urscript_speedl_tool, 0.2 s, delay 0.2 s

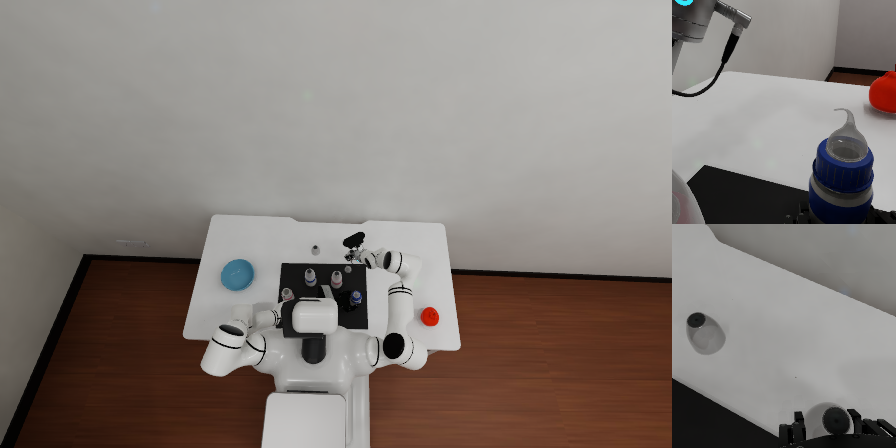R 90 1416 600, -23 88 42, 87 0 48, 43. L 102 1436 391, 83 47 31, 35 0 -94, 48. Camera 1480, 1 88 47, 100 -1 0

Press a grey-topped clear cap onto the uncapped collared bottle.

speedl(in_tool([-0.050, -0.111, -0.226, 0.58, -0.12, -0.94]), a=5) # right
rq_move(255) # right
speedl(in_tool([0.000, 0.000, 0.000, 0.00, 0.00, 0.00]), a=5) # left
rq_move(238) # left
